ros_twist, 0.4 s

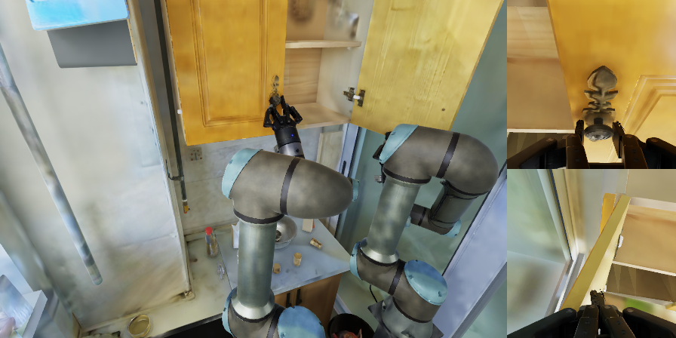R 342 -315 729, 56 -15 81, 26 97 0, 1. L 498 64 851, 71 -2 71, 3 100 0, 35. Camera -269 436 1055, 82 -31 -49, -35 -94 0

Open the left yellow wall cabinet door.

right_twist: {linear: {x: 0.000, y: 0.000, z: 0.000}, angular: {x: 0.00, y: 0.00, z: 0.00}}
right_gripper: {position: 0.000}
left_twist: {linear: {x: -0.028, y: 0.004, z: 0.000}, angular: {x: 0.00, y: -0.01, z: -0.08}}
left_gripper: {position: 0.000}
